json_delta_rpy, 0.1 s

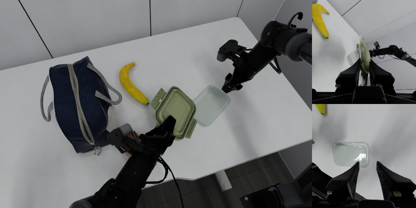R 356 -354 95, 14 22 -97, 51 -85 -12, 45. L 253 -103 170, 68 -72 -17, -24 -43 87, 20. Camera 30 -6 671, 49 -15 -86, -29 -96 0

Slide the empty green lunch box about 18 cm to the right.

{"right": {"position": {"x": 2.4, "y": 0.8, "z": -9.0}, "rotation": {"roll": 0.0, "pitch": -0.1, "yaw": -0.3}}, "left": {"grip": 0.00}}
